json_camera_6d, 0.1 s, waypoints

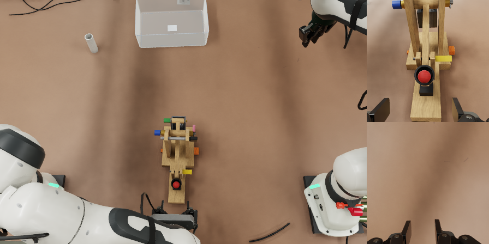R 430 -274 1030, 1 42 91, 90 -40 17, 35. L -27 272 1015, 2 -45 89, 100 2 -1, 81. Camera 1154, -1 -42 -91
{"right": {"position": [0.430, -0.274, 1.030], "rotation": [-0.435, -0.815, 0.384, 0.901, -0.399, 0.173], "gripper": 0.035}, "left": {"position": [-0.027, 0.272, 1.015], "rotation": [0.013, -0.893, -0.450, 1.000, 0.021, -0.013], "gripper": 0.081}}

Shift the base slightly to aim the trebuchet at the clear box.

{"right": {"position": [0.429, -0.274, 1.030], "rotation": [-0.440, -0.808, 0.391, 0.898, -0.403, 0.177], "gripper": 0.036}, "left": {"position": [-0.026, 0.290, 1.056], "rotation": [0.008, -0.905, -0.426, 1.000, 0.020, -0.023], "gripper": 0.080}}
